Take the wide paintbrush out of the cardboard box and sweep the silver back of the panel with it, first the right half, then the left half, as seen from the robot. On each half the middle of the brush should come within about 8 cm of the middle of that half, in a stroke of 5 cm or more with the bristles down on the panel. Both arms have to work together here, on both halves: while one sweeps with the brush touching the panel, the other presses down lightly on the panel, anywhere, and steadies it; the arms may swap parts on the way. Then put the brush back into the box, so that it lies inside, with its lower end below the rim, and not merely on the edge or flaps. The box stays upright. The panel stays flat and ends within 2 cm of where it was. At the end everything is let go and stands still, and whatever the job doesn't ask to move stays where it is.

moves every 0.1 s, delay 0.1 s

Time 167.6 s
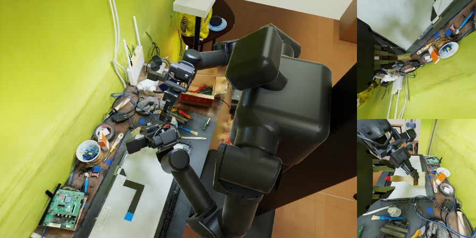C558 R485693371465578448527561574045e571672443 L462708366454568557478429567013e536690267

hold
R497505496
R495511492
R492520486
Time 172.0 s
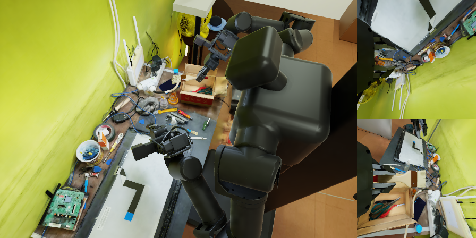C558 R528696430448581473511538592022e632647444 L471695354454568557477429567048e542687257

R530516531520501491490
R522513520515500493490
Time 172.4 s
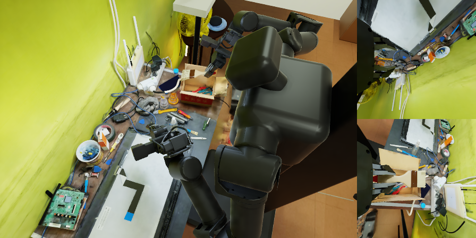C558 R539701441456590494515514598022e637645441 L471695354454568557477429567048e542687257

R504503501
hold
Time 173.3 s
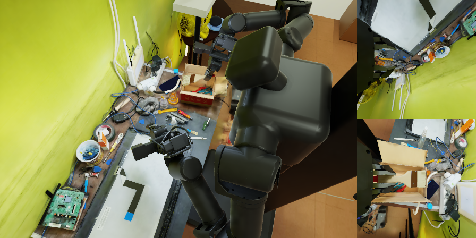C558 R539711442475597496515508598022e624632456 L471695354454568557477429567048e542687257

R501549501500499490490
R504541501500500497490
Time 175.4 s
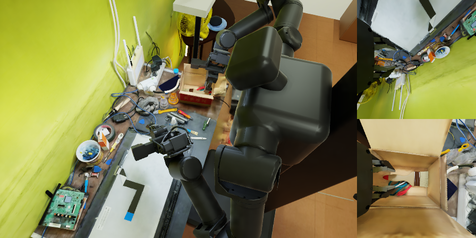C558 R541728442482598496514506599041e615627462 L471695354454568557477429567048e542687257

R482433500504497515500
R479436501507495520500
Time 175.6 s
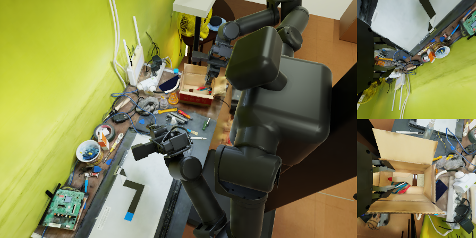C558 R540719441479598497513506599041e621630458 L471695354454568557477429567048e542687257

R484454500506497516500
R489469500505498511500
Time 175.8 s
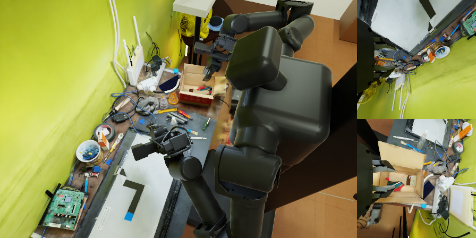C558 R536704441464593501509503600041e629635452 L471695354454568557477429567048e542687257

R495485500502499505500
R497494500
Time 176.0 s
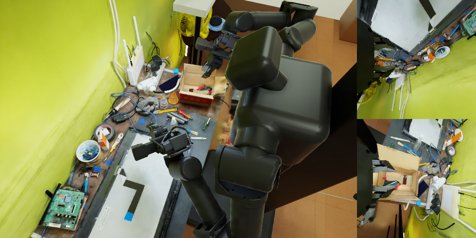C558 R534699441459591503508500600041e631637450 L471695354454568557477429567048e542687257

R499498501
R499499501
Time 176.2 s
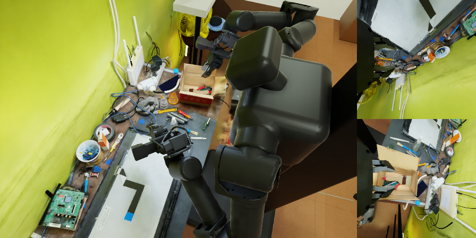C558 R534699441458591503508500600041e631637450 L471695354454568557477429567048e542687257

hold
hold
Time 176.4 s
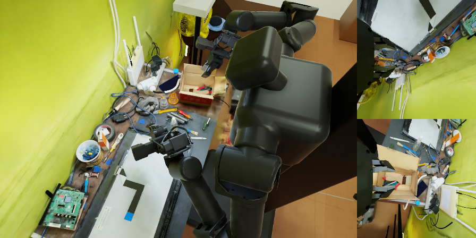C558 R534699441458591503508500600041e631637450 L471695354454568557477429567048e542687257

hold
hold
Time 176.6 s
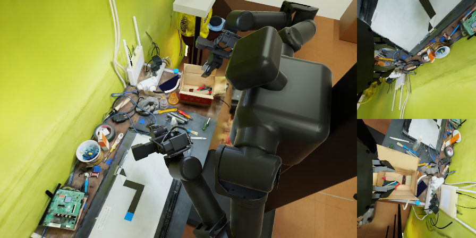C558 R534698441458591503508500600041e631637450 L471695354454568557477429567048e542687257

hold
hold
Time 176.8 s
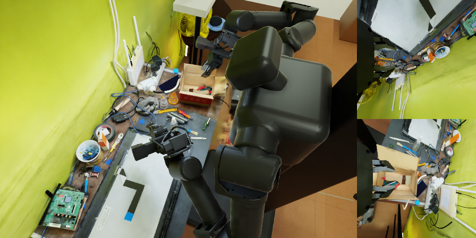C558 R534698441458591503508500600041e631637450 L471695354454568557477429567048e542687257

hold
hold
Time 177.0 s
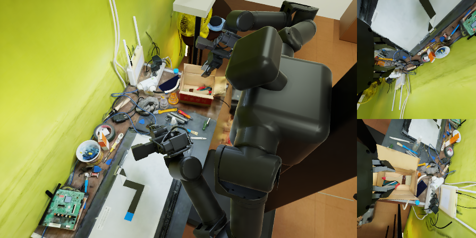C558 R534698441458591503508500600041e631637450 L471695354454568557477429567048e542687257

hold
hold
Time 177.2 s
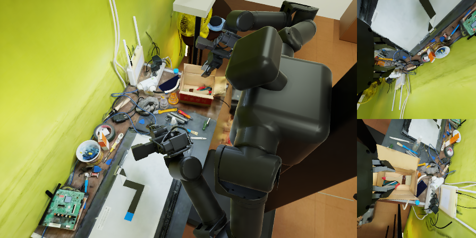C558 R534698441458591503508500600041e631637450 L471695354454568557477429567048e542687257

hold
hold
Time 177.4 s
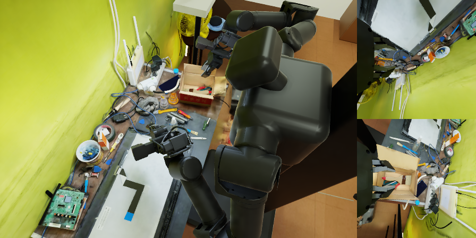C558 R534698441458591503508500600041e631637450 L471695354454568557477429567048e542687257

done
